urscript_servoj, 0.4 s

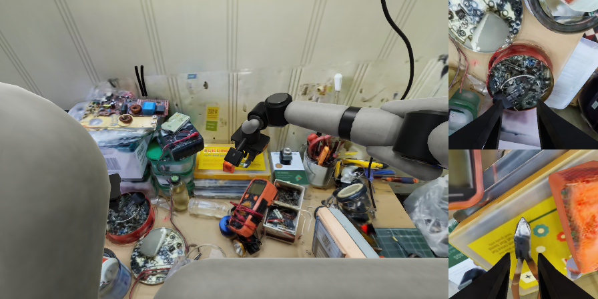R joints -52 14 -64 -68 -41 -9 -73, 555 -14 146, 7 -5 -100, 57 82 0, 26. L joints -48 89 -68 -113 -56 -40 -38, 338 350 191, 5 3 -100, -32 95 1, 33. Torso joints 561. Base. Camera 64 62 683, 70 1 -72, 0 -100 -1
servoj([-0.9078, 0.2413, -1.1087, -1.1945, -0.7124, -0.1535, -1.2671]) # right
rq_move(183) # right
servoj([-0.8462, 1.5591, -1.1857, -1.9661, -0.9781, -0.7025, -0.6693]) # left
rq_move(162) # left
set_torso([0.561])
set_base([0.000, 0.000, 0.0000])

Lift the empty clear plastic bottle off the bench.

servoj([-0.9187, 0.2467, -1.1180, -1.1947, -0.7064, -0.1501, -1.2662]) # right
rq_move(180) # right
servoj([-0.8512, 1.5487, -1.1716, -1.9619, -0.9708, -0.7085, -0.6693]) # left
rq_move(160) # left
set_torso([0.586])
set_base([0.000, 0.000, -0.0001])
